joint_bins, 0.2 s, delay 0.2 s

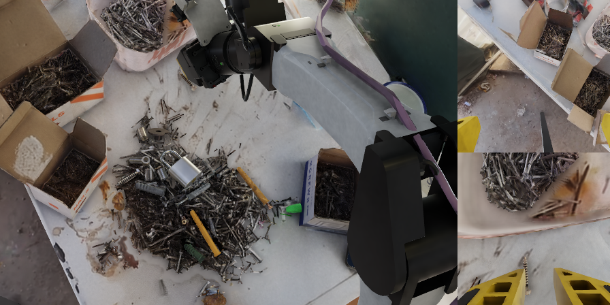R joints 35 124 91 -27 -10 -20, 411 17 59, 30 43 -85, 84 -54 2, 21. L joints 13 76 99 -83 6 10, 275 356 328, 51 2 -86, 2 -100 -1, 94. Camera -3 -7 718, 39 -9 -92, 27 -94 21

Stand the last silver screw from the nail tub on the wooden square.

128 128 129 127 128 128 57 128 128 128 128 128 128 255
